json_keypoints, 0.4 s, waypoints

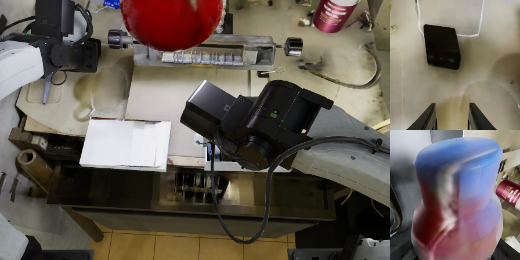R 241 -131 202, 55 -29 -78, 81 -1 58, 51. L 471 257 80, 58 2 -81, -6 -100 -7, 28. Camera 3 1 705, 40 -1 -91, -1 -100 1
{"right": {"points": [174.1, -96.7, 295.3, 211.7, -131.0, 180.9, 269.6, -132.0, 222.5]}, "left": {"points": [401.7, 255.2, 177.7, 470.0, 233.7, 78.4, 472.8, 281.3, 81.6]}}

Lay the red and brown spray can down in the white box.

{"right": {"points": [172.8, -99.9, 299.2, 215.2, -134.2, 188.2, 263.8, -135.3, 223.3]}, "left": {"points": [440.0, 260.0, 139.4, 519.3, 243.3, 47.8, 514.8, 290.7, 47.6]}}
